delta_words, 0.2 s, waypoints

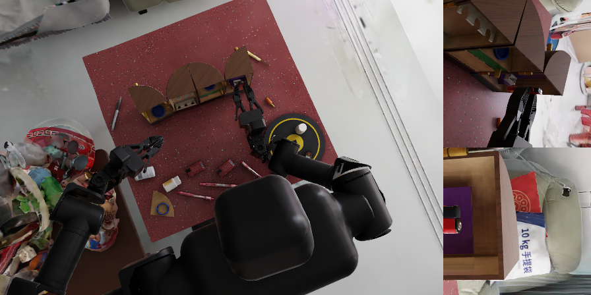R 67 1206 378, -27 0 96, 96 4 27, 19. L -197 1094 168, 64 47 61, 69 0 -72, 0. Camera 1349, 0 99 13, 100 0 0

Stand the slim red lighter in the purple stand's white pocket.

R right 3 up 2 away 17 tipnear 1 tipleft 4 close 17 L right 0 tipaway 0
